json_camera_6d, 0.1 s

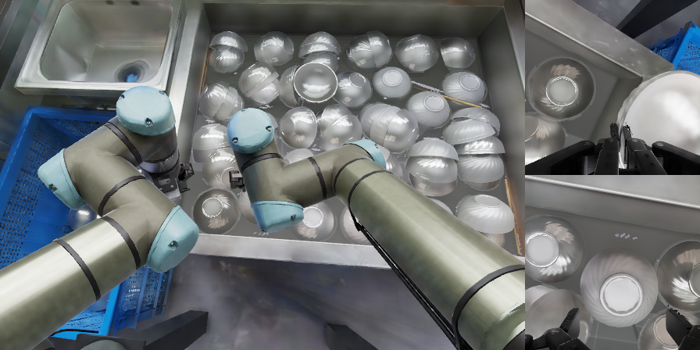R -1 29 752, 5 33 94, -99 11 2, 87. L -228 32 687, -20 41 89, -91 25 -32, 6. Camera 901, -5 -33 -94
{"right": {"position": [-0.001, 0.029, 0.752], "rotation": [0.100, 0.939, -0.330, -0.994, 0.112, 0.017], "gripper": 0.087}, "left": {"position": [-0.228, 0.032, 0.687], "rotation": [0.355, 0.878, -0.322, -0.914, 0.252, -0.319], "gripper": 0.006}}

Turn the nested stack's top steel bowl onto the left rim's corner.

{"right": {"position": [-0.001, 0.039, 0.779], "rotation": [0.102, 0.939, -0.328, -0.993, 0.113, 0.015], "gripper": 0.087}, "left": {"position": [-0.231, 0.035, 0.693], "rotation": [0.355, 0.877, -0.323, -0.912, 0.249, -0.324], "gripper": 0.000}}
